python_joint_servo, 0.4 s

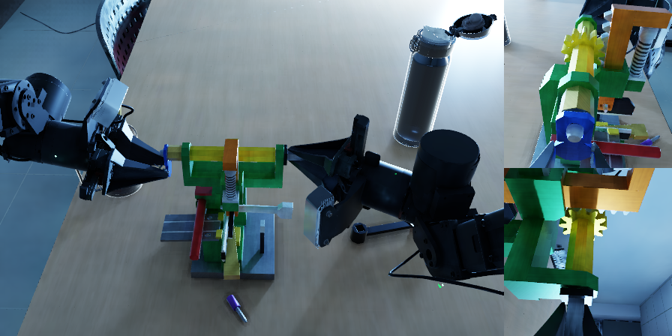R joints 10 114 59 57 -50 -90, 469 -78 167, 48 88 -1, 2 0 100, 10. L joints -5 133 111 -52 74 72, 466 105 143, 1 -97 -24, -100 -2 3, 23. Camera -58 -41 600, 75 3 -65, 5 -100 0
right.servo_j([0.181, 1.983, 1.031, 0.987, -0.866, -1.563])
right.gripper.move(0.010)
left.servo_j([-0.091, 2.315, 1.945, -0.911, 1.293, 1.256])
left.gripper.move(0.023)

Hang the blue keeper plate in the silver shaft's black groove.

right.gripper.move(0.000)
left.servo_j([-0.090, 2.314, 1.941, -0.904, 1.299, 1.251])
left.gripper.move(0.038)
